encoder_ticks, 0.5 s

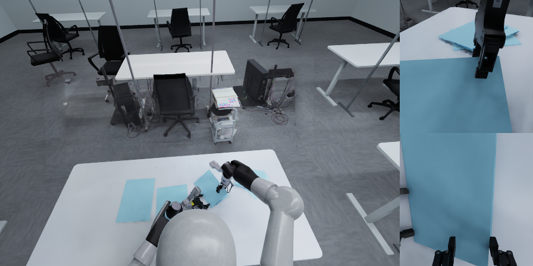R joints 101 21 -126 -64 117 59 -2, 531 -137 77, 9 9 -99, 56 -83 -2, 47. L joints -16 13 29 -84 -1 30 -34, 483 -25 13, 48 -70 -54, -82 -57 0, 69. Camera -45 -22 1183, 70 2 -71, 1 -100 -2
3198,2287,614,1320,3381,2716,2029,47,1865,2201,2375,1087,2033,2388,1661,69

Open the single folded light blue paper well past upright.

3216,2290,599,1299,3404,2700,2024,45,1864,2200,2377,1087,2035,2392,1662,69
